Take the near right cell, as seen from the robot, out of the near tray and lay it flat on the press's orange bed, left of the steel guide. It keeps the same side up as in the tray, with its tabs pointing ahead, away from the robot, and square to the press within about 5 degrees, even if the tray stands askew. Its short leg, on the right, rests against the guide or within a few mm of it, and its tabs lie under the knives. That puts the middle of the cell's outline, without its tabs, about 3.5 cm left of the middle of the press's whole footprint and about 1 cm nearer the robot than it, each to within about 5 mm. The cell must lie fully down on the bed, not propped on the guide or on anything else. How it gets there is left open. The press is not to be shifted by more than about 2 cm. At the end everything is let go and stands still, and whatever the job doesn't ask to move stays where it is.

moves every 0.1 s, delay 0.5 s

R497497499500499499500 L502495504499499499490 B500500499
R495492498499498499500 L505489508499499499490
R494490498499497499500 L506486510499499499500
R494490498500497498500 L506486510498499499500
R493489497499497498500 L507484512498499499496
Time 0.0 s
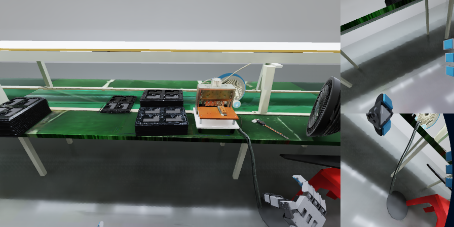C530 R620670359484571569402493484141e619641255 L390696335473540587596506527145e376646250 E500530

R492488496499496498500 L509482513498498498500
R490486495499495498500 L510480515498498498493
R489484495499495497500 L511478516497498498500
R487482494499494497500 L514474518497497497496
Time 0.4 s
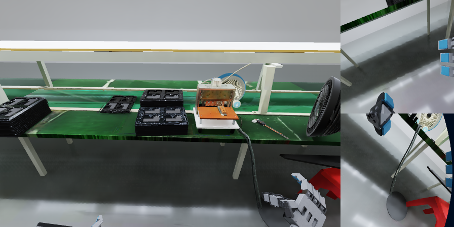C530 R618667358483572567402495480141e622641254 L392691338472543585596505529131e377646254 E500530

R485481493498493497500 L516471520497497497500
R483478492498493496500 L519469522496497497496
R482477491498492496500 L521467522496497497500
R480477490498491496500 L524464523496497496490
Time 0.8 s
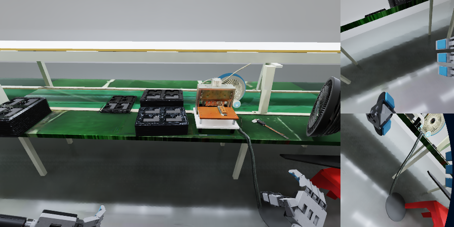C530 R613661356481574564403498474141e627640252 L396683344470549582595504532123e379644262 E500530

R478476489498491495500 L526462523495496496495
R476476487498490495500 L530461522494495496495
R474477486497490495500 L533461521494495495492
R472480485497489495500 L535461519494495495490
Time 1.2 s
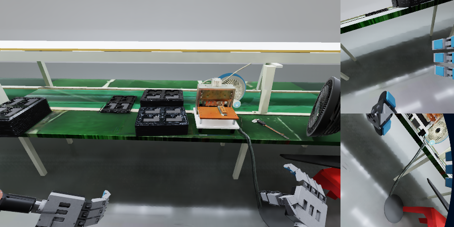C530 R606652353479578559407502463141e633639251 L404671352468556577593502537112e385639273 E500530

R471481484497488495500 L537461517494495495493
R471486482497489494500 L540463512494495495492
R469489482497489494500 L542465509493495495500
R468492481497488494500 L543467505493495494500
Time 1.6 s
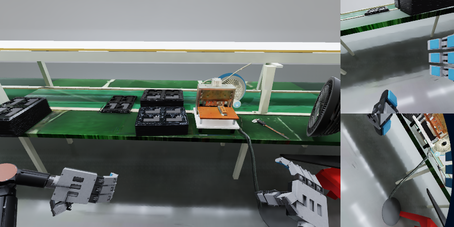C530 R597643348477582553413507452140e637638249 L415657359467564569590501543095e392632284 E500530

R468493480497488495500 L545468502493495494500e517484507
R468494479497489494500 L547471501493495494500e514486505
R467494479497489494500e489506492 L546473501493495495500
R468495479497490495500e487507489 L547475499493495495500
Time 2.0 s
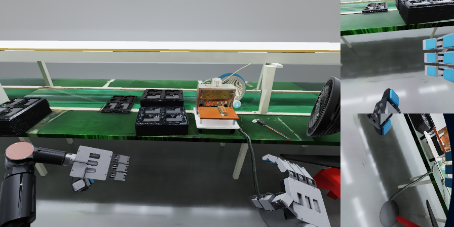C530 R584636341477586545423512437140e640637249 L431642365466574558586499551078e403622293 E500530

R470496478497491496500 L548475498494495495500e516485502
R470496479497491496500 L547478497494495495500e510488502
R472497480497491496500 L544481497494496496500
R474497480498491496500e486506488 L542483495494496497500
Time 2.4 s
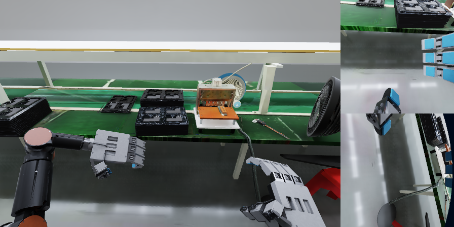C530 R567633331479591535439516422140e638638248 L453628365469584544581499559076e413614297 E500530

R475497481498492496500e484506485 L541485495495497497500
R478499483497494497500 L538487494496497496500e503493501
R479498484498494498500 L534489494496497497500e497495503
R482498486499494498500 L529492494497498498500
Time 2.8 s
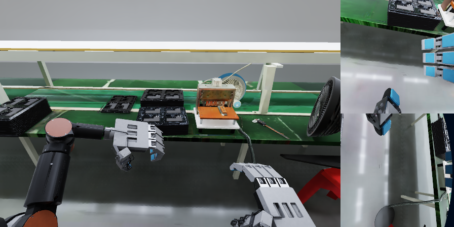C530 R557632323481594529449516415140e633640246 L471619364472590534576500565076e420608297 E500530

R483499487498495498500e487504485 L527492494497498498500
R486500489498496498500 L525493494497498498500
R487500490499496499500 L522495495498498498500
R489500492499497498500 L519496495498498499500
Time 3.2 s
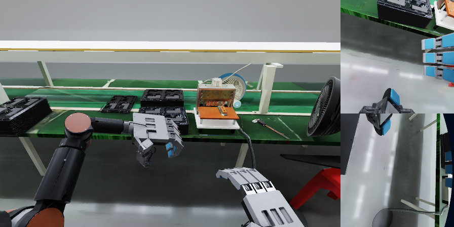C530 R546631316484596523460515410140e626642242 L488613362475594524572501569076e425603297 E500530

R490499492499497498500e489502487 L517496495498499499500
R491499493e491501486 L515496496499499499500
R492500494499498499500 L514497496499499499500
R495500496 L508498498
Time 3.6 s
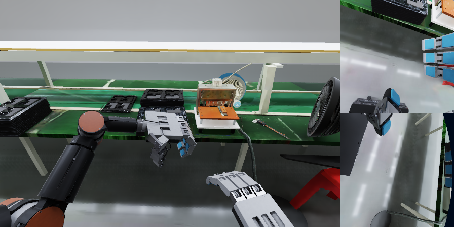C530 R539631310485597520468514406140e621643237 L499610359478596519570502571076e426601297 E500530

hold
hold
hold
B505503499
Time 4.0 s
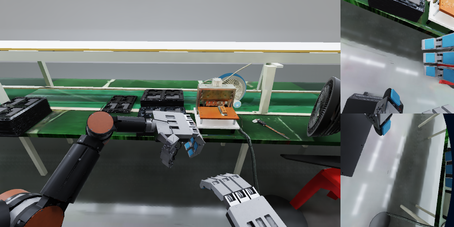C530 R535630307487597518472514405140e618644234 L507609357479597515568503573077e425599298 E500530

B509505498
B513507497
B516510496
B518511495
B519511495
B519511495
B519511495
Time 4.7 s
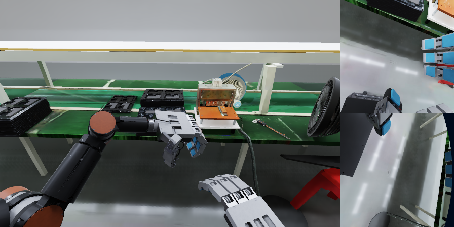C530 R534630307487598518473514405140e617644234 L508609357479597515568503573077e425598299 E500530

B519511495
B518511494
B518512494
B518512494
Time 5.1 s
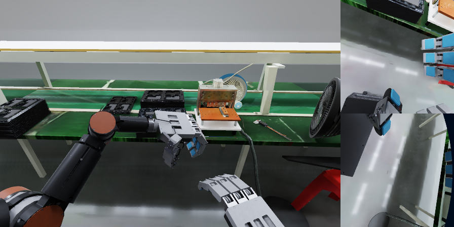C529 R535628310487598518474514404140e618641238 L508606360479597515567503574077e426595301 E500530

B519512494
B519511494
B519511494
B519511495
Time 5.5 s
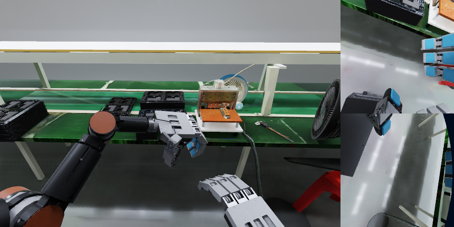C530 R534628309487598518473514405140e616641236 L507606359479597515568503573077e425596301 E500530

B519511495
B518511494
B518512494
B518512494
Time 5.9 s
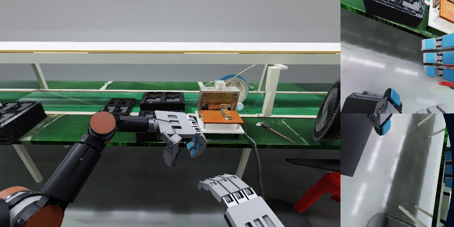C530 R534628305487598518473514405140e617641232 L508606355479597515568503573077e425595296 E500530

B518512494
B519511495
B519511495
B519511494
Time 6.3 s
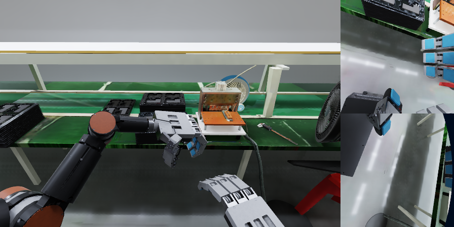C530 R536629309487598518474514404140e620642237 L509607358479597515567503574077e427597299 E500530

B519511494
B519512494
B519512494
B518512494
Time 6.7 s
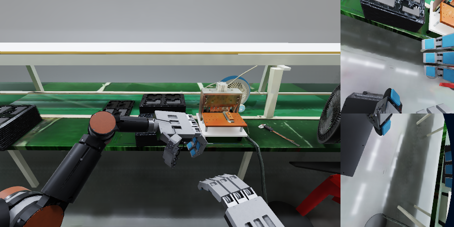C530 R538625309487598518474514404140e622638237 L511603358479597515567503574077e429593299 E500530

B518511495
B518511494
B518511495
B519511495
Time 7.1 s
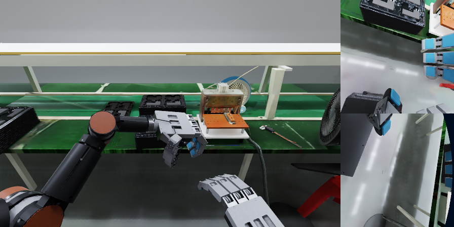C530 R531632307487598518474514404140e614646234 L504611356479597515567503574077e422600297 E500530

B519511494
B519512494
B519512494
B519512494
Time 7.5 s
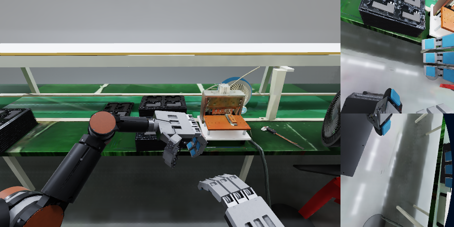C530 R536628308487598518474514405140e620642236 L510607358479597515568503573077e428596299 E500530

B518512494
B518511495
B518511495
B518511494
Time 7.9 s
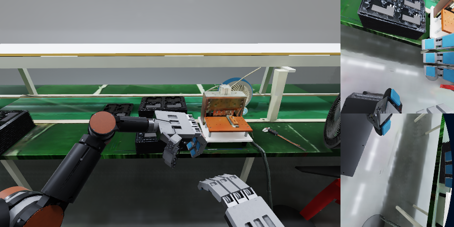C530 R533628307487598518474514405140e616641234 L506606357479597515568503574077e424596298 E500530

B519511494
B519511494
B519512494
B519512495
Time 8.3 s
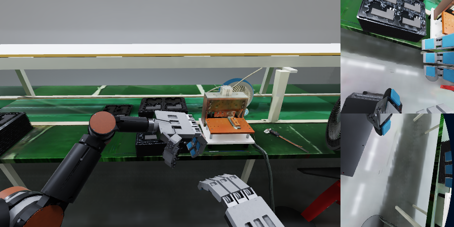C530 R535627307487598518475514404140e619641235 L508606357479597515567503574077e426595297 E500530

B518512495
B518512494
B518511494
B518511494
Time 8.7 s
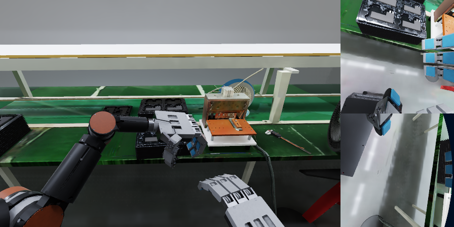C530 R535630305487598518473514405140e618644233 L508609355479597515568503573077e426598296 E500530

B519511494
B519511494
B519511495
B519512495
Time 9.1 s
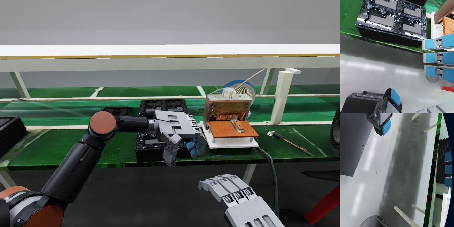C529 R533626309487598518473514405140e617639236 L507604358479597515568503573077e425594300 E500530

B518512494
B518512494
B518512494
B518511494
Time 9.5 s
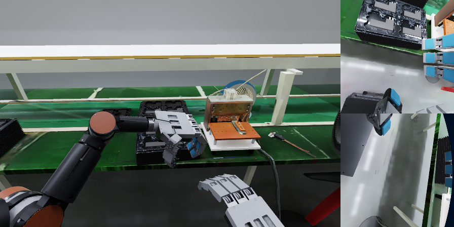C530 R534627308487598518473514405140e617640235 L507605357479597515568503573077e425595299 E500530

B519511494
B519511495
B519511494
B519512494
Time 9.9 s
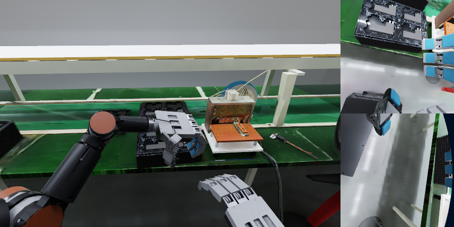C530 R533627308487598518473514405140e616641235 L507606358479597515568503573077e424595299 E500530

B518512494
B518512494
B518512495
B518511495
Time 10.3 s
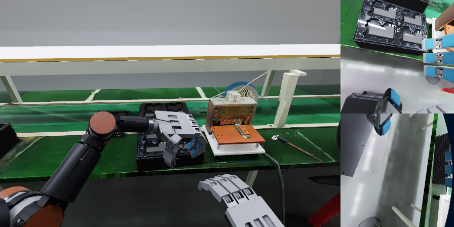C530 R532627307487598518474514404140e616640235 L505605357479597515567503574077e424594297 E500530

B518511495
B519511494
B519511494
B519512494
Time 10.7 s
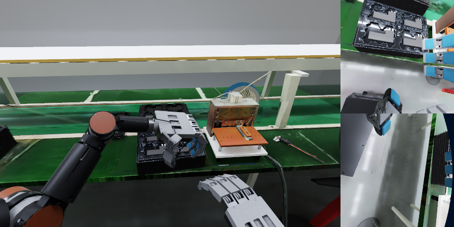C531 R532630308487598517475514404140e617644236 L505609357479597515567503574077e424598297 E500530

B519512494
B518512494
B518512494
B518511494
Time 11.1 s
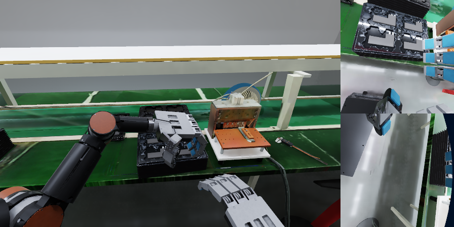C529 R533627310487598518472514405140e615640237 L507605360479597515569503573077e424595302 E500530

B518511495
B518511495
B519511494
B519512494
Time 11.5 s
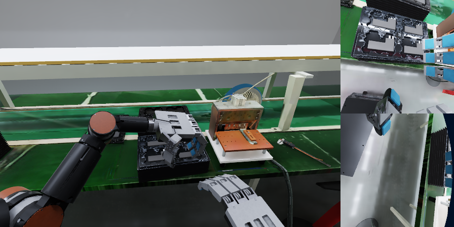C532 R532634310487598518474514404140e616648238 L505613360479597515567503574077e424602301 E500530

B519512494
B519512494
B518512494
B518511495
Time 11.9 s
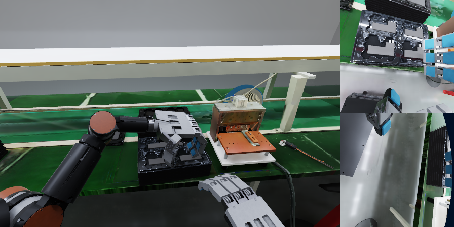C530 R533629306487598518473514405140e616642233 L506607355479597515568503573077e424597297 E500530

B518511495
B518511495
B518511494
B518512494
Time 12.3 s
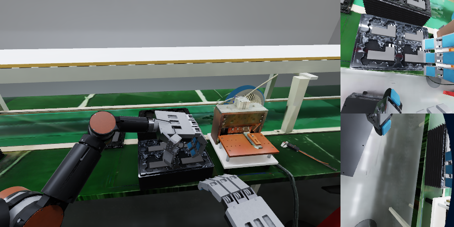C529 R535629309487598518475514404140e619642238 L508607359479597515567503574077e426597299 E500530

B518512494
B519512494
B519512494
B519512494
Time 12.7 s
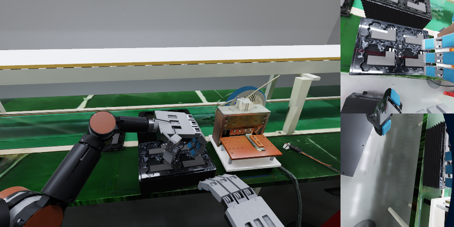C530 R533629311487598518474514404140e617642239 L506607360479597515567503574077e424597301 E500530

B519512495
B518511495
B518511495
B518511494
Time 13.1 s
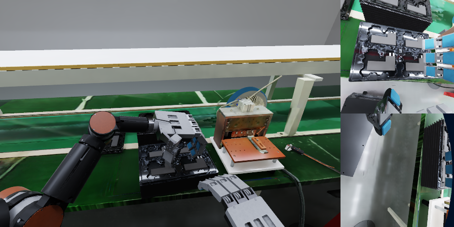C530 R534629309487598518474514404140e618642237 L507607359479597515568503574077e425597300 E500530

B518511494
B518512494
B518512494
B518512494
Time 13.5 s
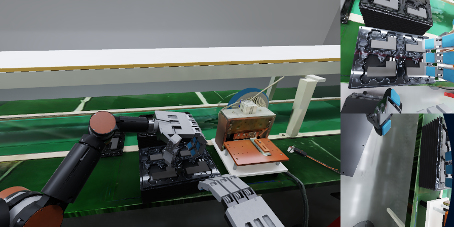C530 R534627308487598518474514404140e617640235 L507605357479597515567503574077e425595298 E500530

B519512494
B514509496
B510507497
B506504498
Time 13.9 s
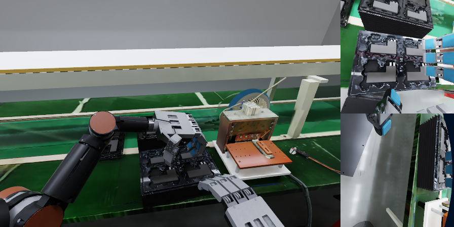C530 R531626309487598518473514405140e614639236 L504604358479597515568503573077e422594300 E500530

hold
hold
hold
hold
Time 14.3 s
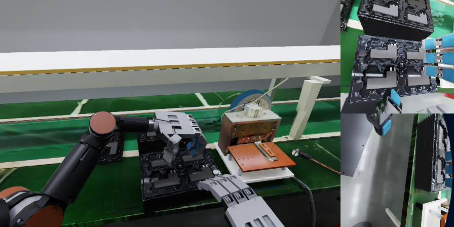C530 R534629309487598517475514404140e619642237 L507607358479597515567503575077e426597298 E500530

R499502502 L501501499
R498504505 L501501499
R497507509 L503501498
R496510512e499500499 L504501497499499500500e488498507
R496510513e498500497 L504501497e485497509
R496511512 L502502499
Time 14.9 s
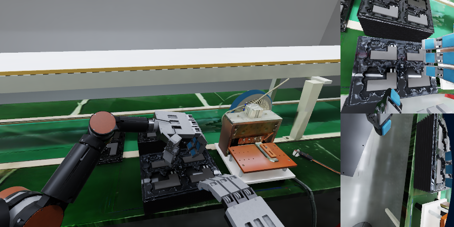C530 R534628309487598518474514404140e618641236 L507606358479597515567503574077e425596299 E500530

R496508509 L503501498
R498505506 L502501498
R499502503 Le490497506
Le490497506
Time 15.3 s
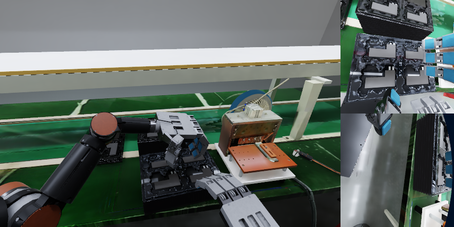C530 R532631312487598518475514404140e617641238 L508606357479597514567504575077e423596300 E500530

L499501502
hold
hold
R500501500
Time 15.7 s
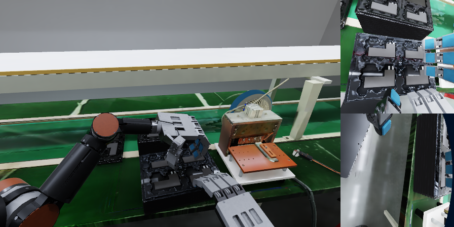C530 R531634316487598517474514404140e617641239 L510607356480597513567504575077e421595301 E500530

R500502500
R500503500
R500503500
R500503500
